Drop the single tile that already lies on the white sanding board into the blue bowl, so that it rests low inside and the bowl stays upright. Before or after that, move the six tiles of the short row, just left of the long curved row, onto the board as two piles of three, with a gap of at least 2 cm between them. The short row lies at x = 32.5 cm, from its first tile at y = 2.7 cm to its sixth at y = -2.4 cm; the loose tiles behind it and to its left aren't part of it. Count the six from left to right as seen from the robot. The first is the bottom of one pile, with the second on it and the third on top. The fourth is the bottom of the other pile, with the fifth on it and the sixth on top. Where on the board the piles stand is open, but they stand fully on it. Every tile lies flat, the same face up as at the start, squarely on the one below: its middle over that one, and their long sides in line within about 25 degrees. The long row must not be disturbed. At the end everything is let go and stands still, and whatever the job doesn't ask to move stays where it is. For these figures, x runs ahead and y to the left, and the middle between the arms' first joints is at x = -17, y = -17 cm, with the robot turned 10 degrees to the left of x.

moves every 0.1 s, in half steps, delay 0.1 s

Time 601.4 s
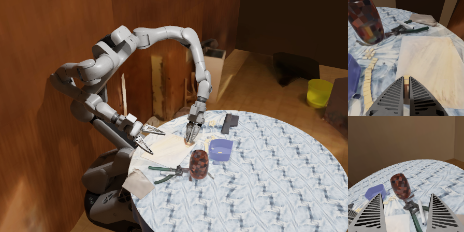C534 R478762578586538466454529416119e347711667 L519802629469576442412500547012e521672729

L491502488
L493502488
L493500488
L496500489
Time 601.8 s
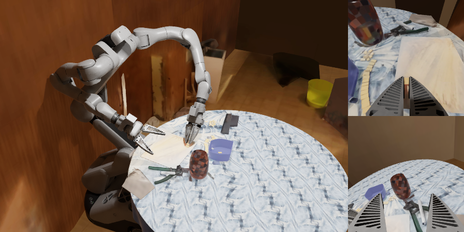C534 R478762578586538466454529416119e347711667 L518802628469575442412500547012e522672728

L496500491
L495502491
L497504493
L497504493
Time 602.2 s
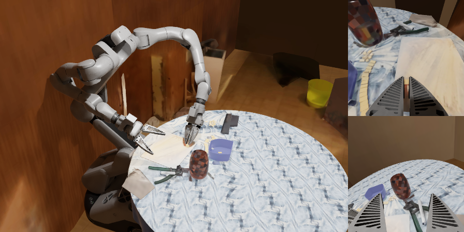C534 R478762578586538466454529416119e347711667 L517803627469575442412500547012e522673727

L497502493
L500500494
L500500496
L499500496
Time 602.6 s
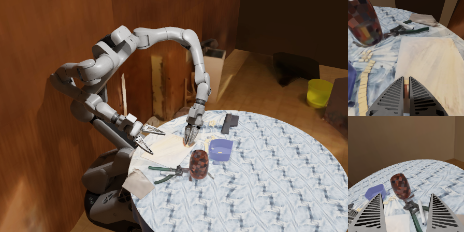C534 R478762578586538466454529416119e347711667 L517804626469575442412500547012e522673726

L499498496
L499498496
L499498496
hold
hold
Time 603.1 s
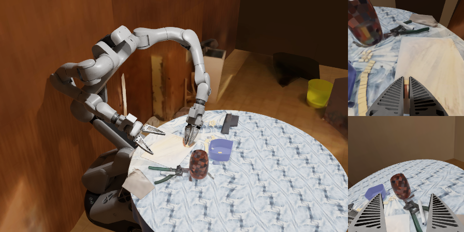C534 R478762578586538466454529416119e347711667 L517804626469575442412500547012e522674726

L500500500500500500514
L500500500500500500512
L501494502500500500506
L501488504
L508474514
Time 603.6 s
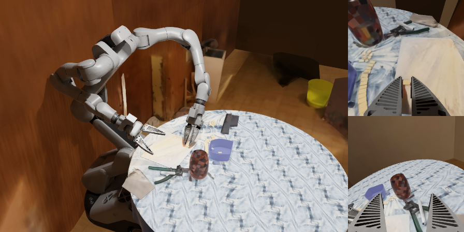C534 R478762578586538466454529416119e347711667 L517803626469575442412500547022e522673726

L513464527
L512476521
L506492510
L498500507
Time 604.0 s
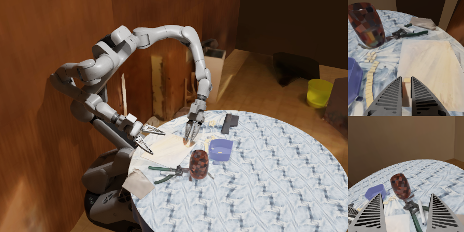C534 R478762578586538466454529416119e347711667 L519798629469575441411500546022e521670730

L498502505
L498502505
L498502505
L500502504
hold
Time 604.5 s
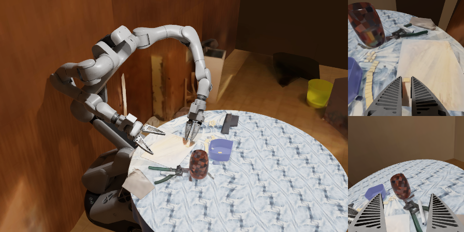C534 R478762578586538466454529416119e347711667 L518798629469575441411500547022e521670730

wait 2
L509502501e501502497
L529506504e502510495
L555510509e503520490
L575512516498498501500e503530486
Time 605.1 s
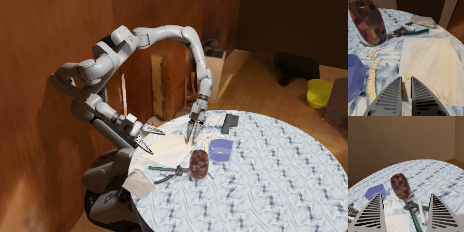C534 R478762578586538466454529416119e347711667 L523799630469575442412500547022e521671730

L585516525e504536483
L587514531e504540481
L579512534e501540480
L567512536500500500500e502538482
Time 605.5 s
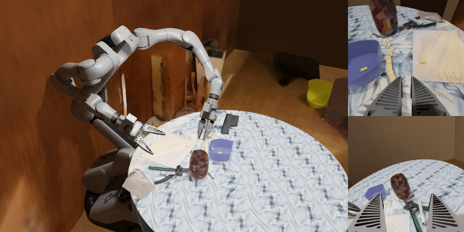C534 R478762578586538466454529416119e347711667 L540801637469575442411500546022e522677727

L550510530e499532487
L529506519e499520492
L508504505e500510496
hold
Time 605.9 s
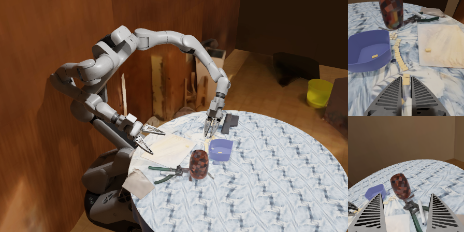C534 R478762578586538466454529416119e347711667 L549803643469576442412500547022e522682725

L498498494
L499498496
L499498496
hold
hold
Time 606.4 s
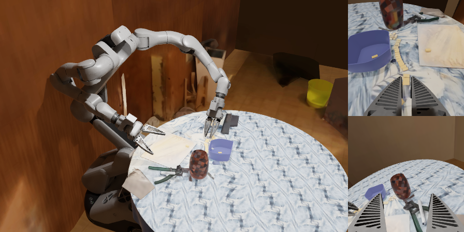C534 R478762578586538466454529416119e347711667 L549803643469576442412500547022e522682725

hold
L499502498
L499506496
L499508496
L499508496499498498500
L499508496
L497510503
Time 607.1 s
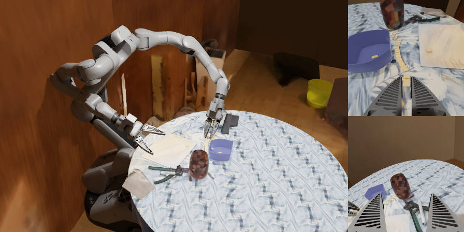C534 R478762578586538466454529416119e347711667 L549804642470575441411500546022e522683724

L500512504
L500510504
L501508502
L501506502
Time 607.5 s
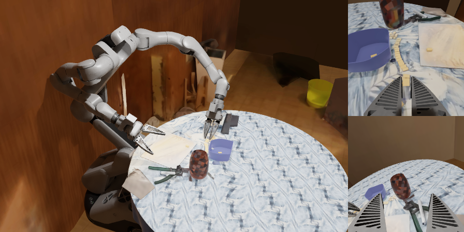C534 R478762578586538466454529416119e347711667 L548805642470575441411500545022e522684724

L501504502
hold
hold
hold
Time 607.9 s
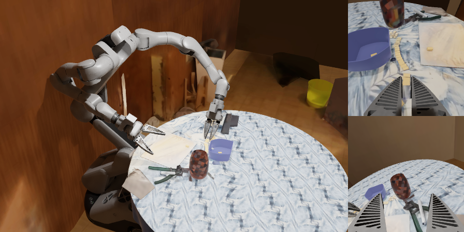C534 R478762578586538466454529416119e347711667 L549806642470575441411500546022e522684724

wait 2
L500502500
L500502500500500500495
L500502500500500500495
L500500500500500500494
L500500500500500500494
L500500500500500500494
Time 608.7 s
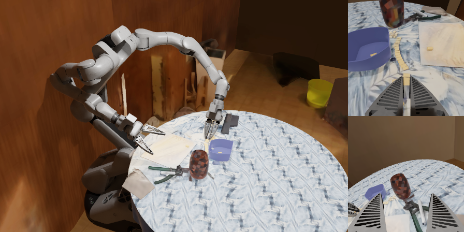C534 R478762578586538466454529416119e347711667 L549806642470575441411500546014e522684724

L500500500500500500495
L500500500500500500495
L500500500500500500495
L502496506500500500507
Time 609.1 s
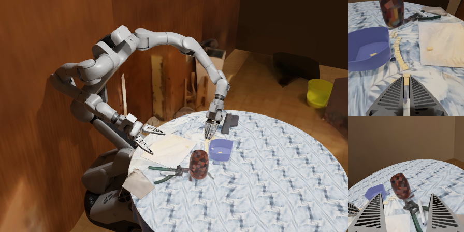C534 R478762578586538466454529416119e347711667 L549806642470575441411500546012e522684724

L505494509
L509488512
L509486514
L504474505
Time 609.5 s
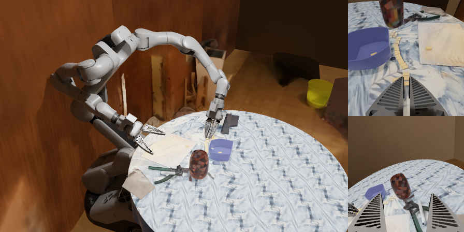C534 R478762578586538466454529416119e347711667 L549805643470575442411500546013e522684725

L495466498
L499476498
L503492501
L503502503
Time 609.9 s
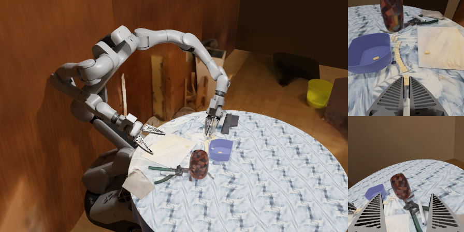C534 R478762578586538466454529416119e347711667 L549800643470575441411501546013e522680727

L501502504
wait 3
L490502497e500496504
L465506486e499488509
L431508475e498478516
L405504470501502502500e498472522
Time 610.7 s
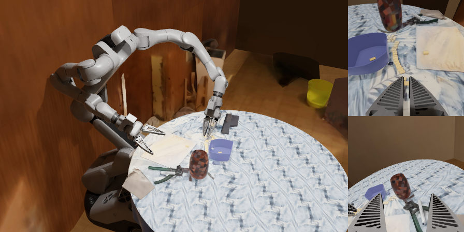C534 R478762578586538466454529416119e347711667 L546801643470575441411500546013e522679728

L397498471e496472523
L409496479e495476521
L440494489500502500500e497484514
L476494494e498492507
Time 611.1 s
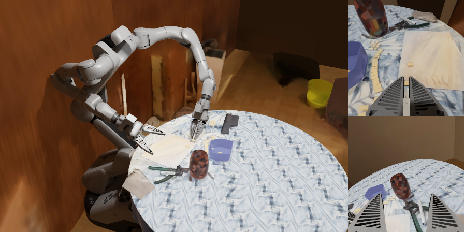C534 R478762578586538466454529416119e347711667 L525802637469575442411499546013e521673733

L496498500
hold
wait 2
L496504491
L494510485
